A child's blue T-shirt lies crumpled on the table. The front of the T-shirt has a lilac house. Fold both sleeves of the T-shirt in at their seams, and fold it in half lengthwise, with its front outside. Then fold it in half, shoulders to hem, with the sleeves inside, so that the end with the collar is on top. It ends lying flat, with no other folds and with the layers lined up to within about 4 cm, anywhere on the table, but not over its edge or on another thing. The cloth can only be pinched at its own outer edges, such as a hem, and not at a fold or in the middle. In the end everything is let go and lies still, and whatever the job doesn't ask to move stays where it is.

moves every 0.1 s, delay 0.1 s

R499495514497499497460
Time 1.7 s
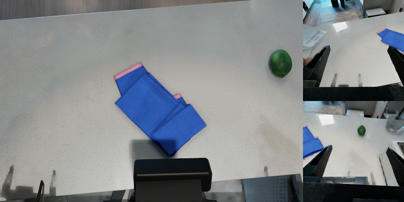C576 R589686253499529596600494503101 L424686253504526597599509493101

R499489528494497494460
R501495522493498495460
R496500523492496495462
R495499530492495492475
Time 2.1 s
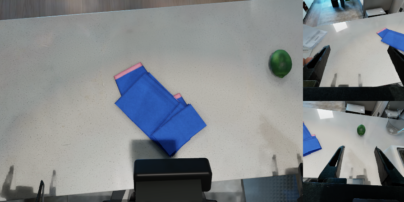C576 R587684261496536593599488509040 L424686253504526597599509493101

R498502531490497492490
R494509530490495491500
R488513531490492490500
R489513524491493493500
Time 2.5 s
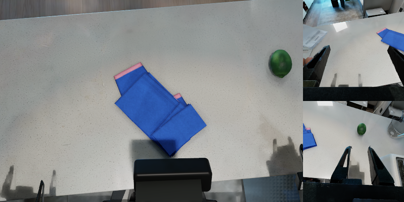C576 R586686274496549587596477517031 L424686253504526597599509493101

R489515522491493491500
R487516525491493488500
R488513519492494492500
R485516517492492492500
